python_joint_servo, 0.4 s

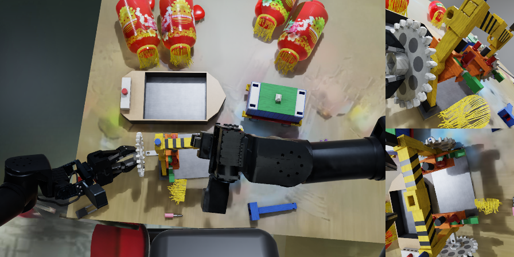R joints -64 -39 87 -131 43 8 86, 343 -23 273, 32 11 -94, 11 98 15, 55. L joints -32 60 -87 -75 -12 -40 15, 341 190 81, 41 -84 -36, -71 -4 -71, 30. Camera 155 20 1162, 24 0 -97, 0 -100 0
right.servo_j([-1.115, -0.685, 1.511, -2.286, 0.753, 0.132, 1.500])
right.gripper.move(0.055)
left.servo_j([-0.555, 1.040, -1.524, -1.307, -0.214, -0.698, 0.261])
left.gripper.move(0.030)

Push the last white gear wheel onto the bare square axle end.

right.servo_j([-1.126, -0.624, 1.601, -2.305, 0.854, 0.176, 1.535])
right.gripper.move(0.056)
left.gripper.move(0.000)
